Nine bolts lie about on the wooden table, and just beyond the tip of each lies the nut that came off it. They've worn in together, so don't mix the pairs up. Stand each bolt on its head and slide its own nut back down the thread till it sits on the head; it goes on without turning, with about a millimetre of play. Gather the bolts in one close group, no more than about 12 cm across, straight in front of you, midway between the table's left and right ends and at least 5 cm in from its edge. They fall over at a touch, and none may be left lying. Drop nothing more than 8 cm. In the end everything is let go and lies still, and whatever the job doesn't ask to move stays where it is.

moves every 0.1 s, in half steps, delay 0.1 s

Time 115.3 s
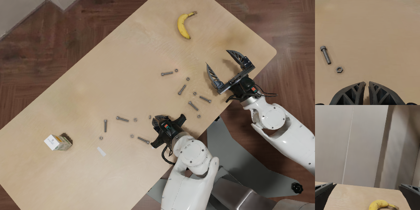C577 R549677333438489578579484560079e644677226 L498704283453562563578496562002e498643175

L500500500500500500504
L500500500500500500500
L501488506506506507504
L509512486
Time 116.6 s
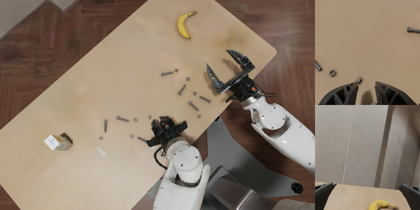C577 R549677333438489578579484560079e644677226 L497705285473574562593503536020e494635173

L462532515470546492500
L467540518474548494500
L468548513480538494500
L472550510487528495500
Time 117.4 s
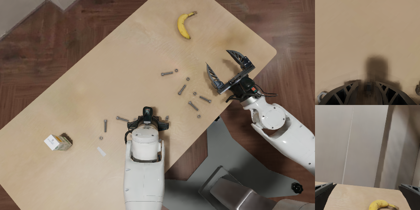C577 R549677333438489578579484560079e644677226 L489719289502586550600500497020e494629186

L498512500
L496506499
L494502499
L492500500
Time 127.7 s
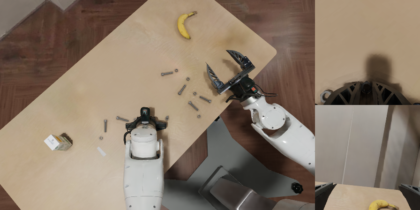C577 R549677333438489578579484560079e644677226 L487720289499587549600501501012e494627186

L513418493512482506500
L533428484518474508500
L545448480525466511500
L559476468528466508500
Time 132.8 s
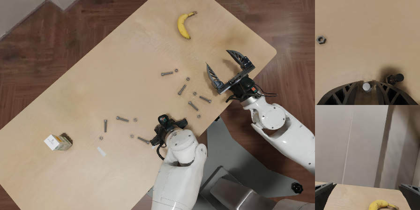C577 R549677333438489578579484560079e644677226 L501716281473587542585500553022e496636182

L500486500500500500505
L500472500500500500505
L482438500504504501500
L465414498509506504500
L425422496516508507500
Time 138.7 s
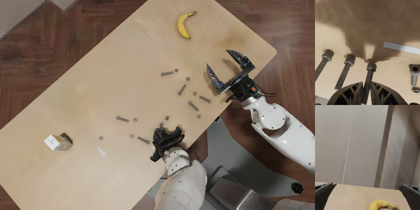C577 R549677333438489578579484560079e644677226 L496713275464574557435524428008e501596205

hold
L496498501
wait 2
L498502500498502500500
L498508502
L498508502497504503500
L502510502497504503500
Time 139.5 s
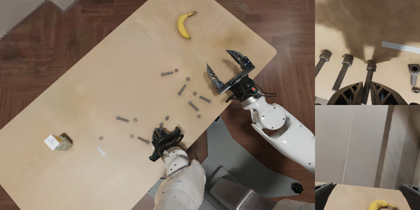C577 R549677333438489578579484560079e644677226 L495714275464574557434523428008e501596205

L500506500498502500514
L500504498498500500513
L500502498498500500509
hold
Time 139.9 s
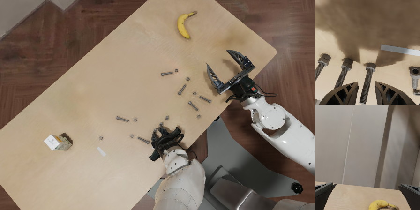C577 R549677333438489578579484560079e644677226 L495715275464575556433522429019e502596206

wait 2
L498484500
L498468500
L475446497505488493500
L451432492509478484500
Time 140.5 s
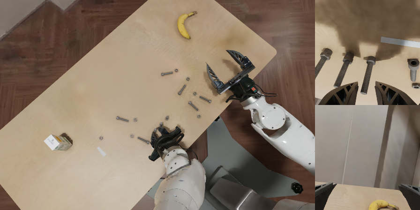C577 R549677333438489578579484560079e644677226 L494710274464575555436523427020e500593202

L435446492519452467500
L435470492525432456500
L441492493528422451500
L443498494530420450500
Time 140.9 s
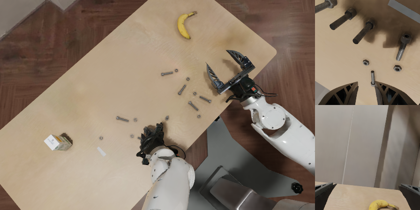C577 R549677333438489578579484560079e644677226 L481702272462578551481547414020e493595188

L445506494530420450500
L443508492528418453500
L447510491529418457500
L447512491530418459500
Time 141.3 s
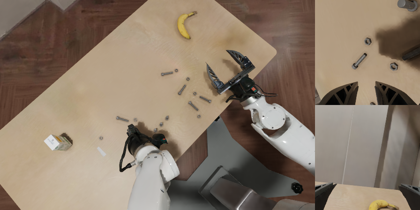C577 R549677333438489578579484560079e644677226 L470703271461581545547559434020e489607178

L448518489530416459500
L449516491530414459500
L451518491530414460500
L449520491531414462500e510554498
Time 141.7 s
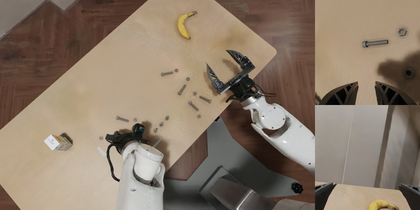C577 R549677333438489578579484560079e644677226 L459706270460583538588547489020e489620173

L450524489531414464500e513550503
L451520492530414469500
L456524494530414469500
L457526493530416471500
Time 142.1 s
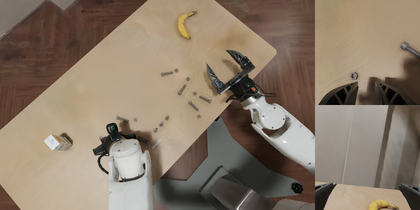C577 R549677333438489578579484560079e644677226 L449710268458585532582520553020e492630175

L462526494526430478500
L468526495520442481500
L479526499512468489500
L484524500505486495500
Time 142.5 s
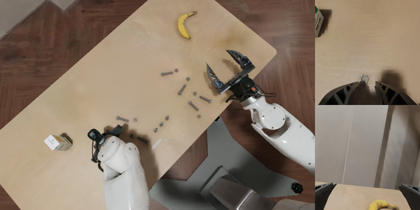C577 R549677333438489578579484560079e644677226 L443714267458586528557502582020e495636178

L494516499
L498504500
hold
hold
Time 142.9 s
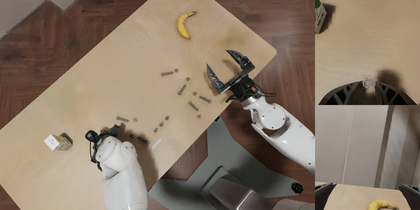C577 R549677333438489578579484560079e644677226 L442717267458587527554500584020e496638181

L498510502500496500500
L495518503500492500500
L495522503500490500500
L494522501500488500500
L496518501500492500500
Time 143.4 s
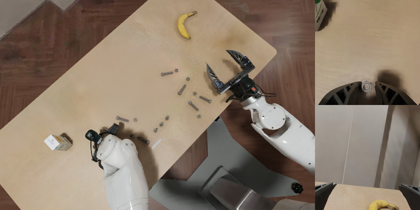C577 R549677333438489578579484560079e644677226 L441720268456586525548500588020e498639183

L498512500500494500500
L498506500500496500494
L500504500498498500494
L500502500498500500490
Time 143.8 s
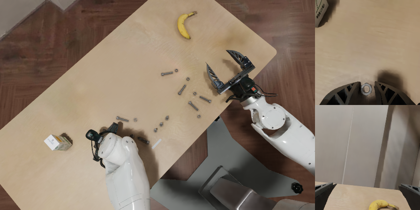C577 R549677333438489578579484560079e644677226 L440722268455586523546500589015e499640186

L500500500500500500491
L500500500500500500493
L500500500500500500495
L506488501502502500495
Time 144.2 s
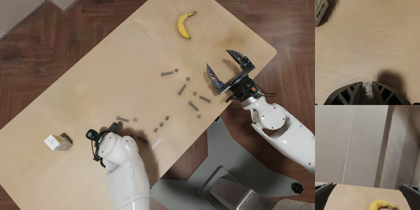C577 R549677333438489578579484560079e644677226 L440722268455586523546500589012e499640185

L510476500502506502504
L539466501508514506500
L568464503512522510500
L597468505514528509500
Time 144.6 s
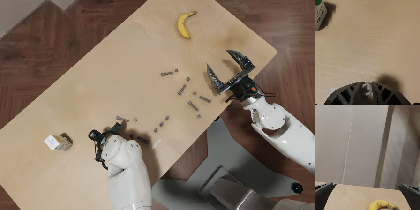C577 R549677333438489578579484560079e644677226 L447716269454583531553498585012e497639177

L607472503515530511500
L615478503515528513500
L617482501515526513500
L619484500513528513500
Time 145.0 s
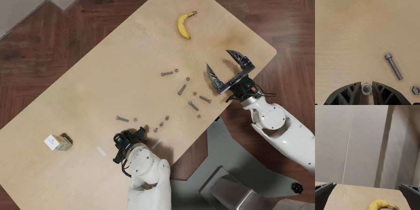C577 R549677333438489578579484560079e644677226 L468710270454574549569495573012e495640164

L615484499514526515500
L607490501514524515500
L601494502512522516500
L580500501509518514500
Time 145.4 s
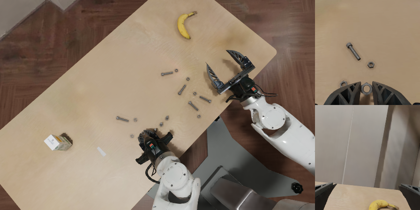C577 R549677333438489578579484560079e644677226 L488706271454562564580498560012e497642159

L566504502508516510500
L540508503506510507500
L524510505503506505500
L509506502
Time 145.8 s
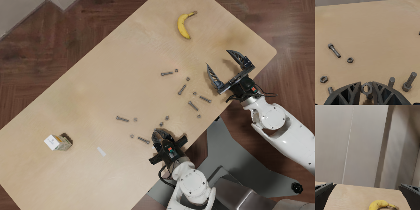C577 R549677333438489578579484560079e644677226 L497707272456556570584500553012e498644158

L503504497
L500502498
hold
L498504502
L495506505
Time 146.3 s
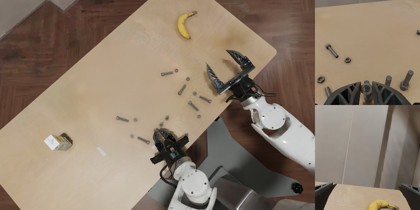C577 R549677333438489578579484560079e644677226 L497708272455556570585501553012e498644159

L495506507
L495504507
L496502509
L495502507
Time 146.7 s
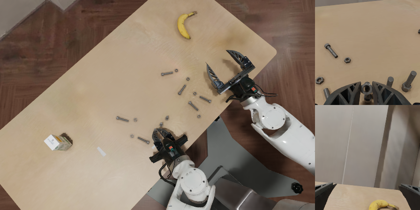C577 R549677333438489578579484560079e644677226 L496709274456556570585501553012e498645160

L497502505
L497502505
L497500505
L497500505
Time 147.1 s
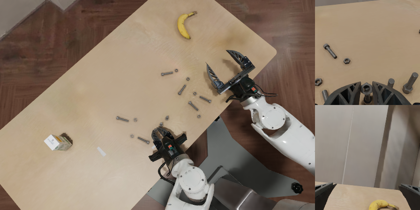C577 R549677333438489578579484560079e644677226 L496709274456556570585501553012e498645161

L497500505
L497502507
L498500502
L500500500
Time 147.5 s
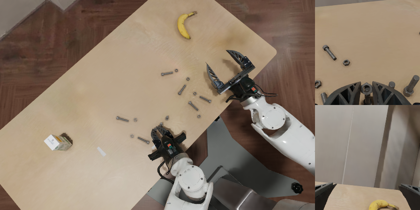C577 R549677333438489578579484560079e644677226 L495709275456555570585501553012e498645162

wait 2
L500502500
L500504500
L500506498492500494500
L500508498485500489500
L502508498474500483500
L502510498467500479500
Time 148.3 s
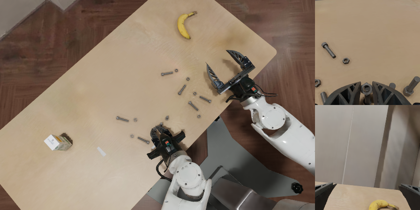C577 R549677333438489578579484560079e644677226 L496709276460565565585500553012e498644164

L499516496465500479500
L494512499465500481500
L496512501472500484500
L492500508481498490500
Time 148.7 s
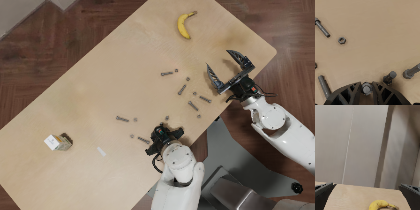C577 R549677333438489578579484560079e644677226 L496713275472584546585500552012e496641170

L493502506491498496514
L495502505500500500509
L498502500500500500505
hold
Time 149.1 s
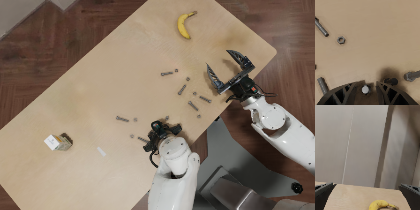C577 R549677333438489578579484560079e644677226 L496714275473586543585500553021e496641173

hold
hold
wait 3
L498486502
L498472502
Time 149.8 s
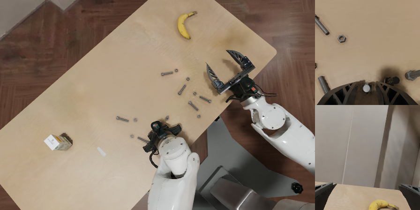C577 R549677333438489578579484560079e644677226 L495714275473587542585501553021e496641173

L487446507503486503500
L474430510503474505500
L460450523506464509500
L447478528507454513500
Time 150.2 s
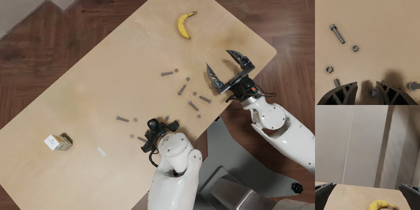C577 R549677333438489578579484560079e644677226 L490703277463585538574503567021e497640177

L440514524507452515500
L440530524510454516500
L440548517512456516500
L443552519512458516500
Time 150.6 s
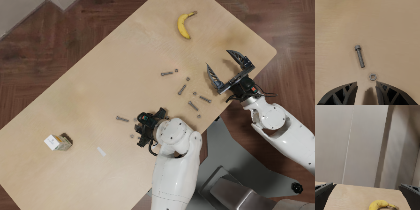C577 R549677333438489578579484560079e644677226 L477706282442576528547503588021e502644188

L452552513509466514500
L462546513509474512500
L472536504506484507500
L482526502502494502500
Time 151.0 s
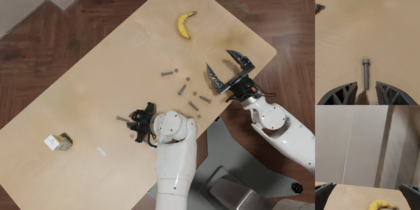C577 R549677333438489578579484560079e644677226 L469714285432570521530501595021e508647196

L490514500
L498506498
hold
hold
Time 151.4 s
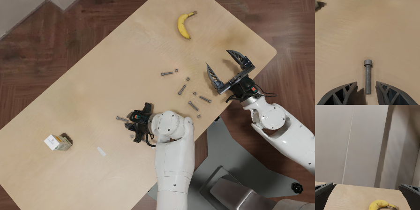C577 R549677333438489578579484560079e644677226 L467716285431569521529500596021e510648197

hold
L495510503
L487518505
L482524504
L482524502
L488520501
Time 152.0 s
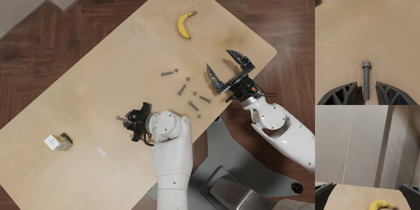C577 R549677333438489578579484560079e644677226 L465720286431569521529499596021e511648199

L492514500
L496508501498500500494
L498504500500500500494
L498500500500500500489
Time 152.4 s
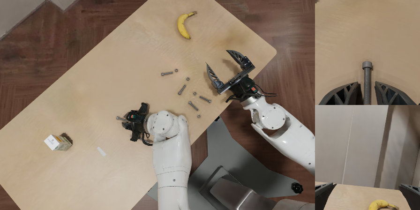C577 R549677333438489578579484560079e644677226 L464722286431569521529500596016e513649200

L498500500500500500491
L498500498500500500493
L500500500500500500495
L500500500500500500495
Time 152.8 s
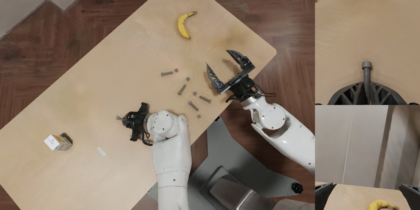C577 R549677333438489578579484560079e644677226 L463722286431569521529500596007e512649200

L500484498498502500495
L500468498496502501504
L504438499483522506500
L514418497469540509500
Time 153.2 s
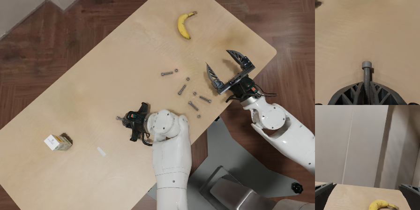C577 R549677333438489578579484560079e644677226 L464716286432570520535507593007e509646198

L521418493456558514500
L529428492447570518500
L532442487443572521500
L534448486444574523500
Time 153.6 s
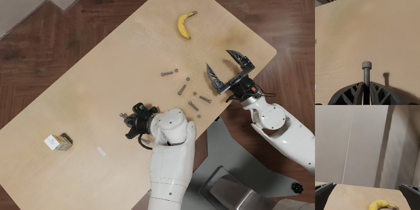C577 R549677333438489578579484560079e644677226 L470703283434571525569542559007e501637193

L538456485444576525500
L537462483444574527500
L539468481444574527500e475400506
L539472481446576526500e485344532
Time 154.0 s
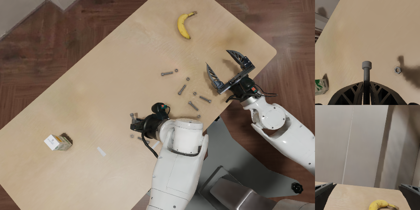C577 R549677333438489578579484560079e644677226 L478697280437572531576565503007e496625191

L529468481446576533500
L527468482447578537500
L532480478447576537500
L534486476449576538500e584364573
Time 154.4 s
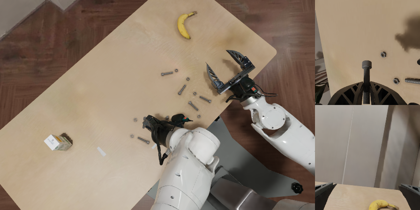C577 R549677333438489578579484560079e644677226 L488693276442572537540565435007e501595202

L533494480449576538500e611378584
L524494478448576542500
L526508478450576544500
L528520479450576542500
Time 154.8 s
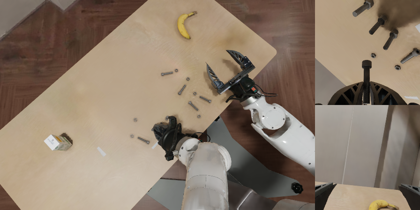C577 R549677333438489578579484560079e644677226 L496694273445571544479539410007e520578216

L526542478452570541500
L521554483458568542500
L517570484468550530500
L510574488478532519500e511566530
